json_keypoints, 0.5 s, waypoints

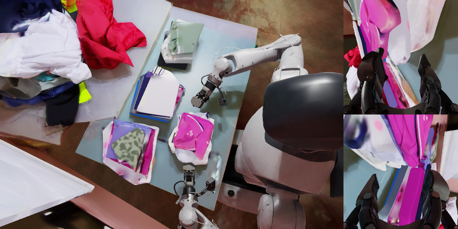R 327 -178 100, 34 84 -43, 36 30 88, 77. L 292 146 86, 12 -87 -48, -26 44 -86, 54. Camera 366 207 1172, 7 -28 -96, -97 -24 -1
{"right": {"points": [286.2, -278.1, 151.1, 309.7, -192.6, 56.8, 344.8, -163.0, 142.3]}, "left": {"points": [277.8, 250.1, 143.7, 282.6, 162.3, 54.0, 301.8, 129.4, 118.1]}}

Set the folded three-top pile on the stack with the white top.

{"right": {"points": [296.1, -274.5, 150.9, 317.0, -196.2, 50.1, 332.2, -151.5, 133.9]}, "left": {"points": [286.2, 235.0, 151.3, 286.3, 160.6, 50.2, 288.6, 116.7, 109.6]}}
